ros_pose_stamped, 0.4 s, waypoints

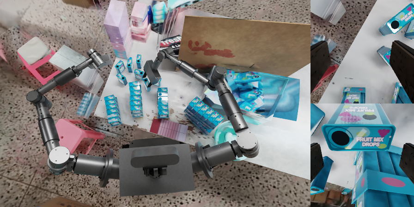R 550 21 129, -13 35 -93, -94 -35 0, 78. L 645 316 232, 26 6 -96, 19 -98 -1, 61. Camera -4 -3 1340, 29 -2 -96, -8 -100 0
right_pose: {position: {x: 0.5499, y: 0.0206, z: 0.1295}, orientation: {x: -0.806, y: 0.560, z: 0.157, w: 0.111}}
right_gripper: {position: 0.0780}
left_pose: {position: {x: 0.6445, y: 0.3159, z: 0.2322}, orientation: {x: -0.986, y: -0.093, z: -0.136, w: 0.017}}
left_gripper: {position: 0.0608}

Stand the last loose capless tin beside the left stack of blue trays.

right_pose: {position: {x: 0.5510, y: 0.0190, z: 0.1666}, orientation: {x: -0.806, y: 0.560, z: 0.155, w: 0.112}}
left_pose: {position: {x: 0.6446, y: 0.3158, z: 0.2324}, orientation: {x: -0.986, y: -0.093, z: -0.136, w: 0.017}}
left_gripper: {position: 0.0602}
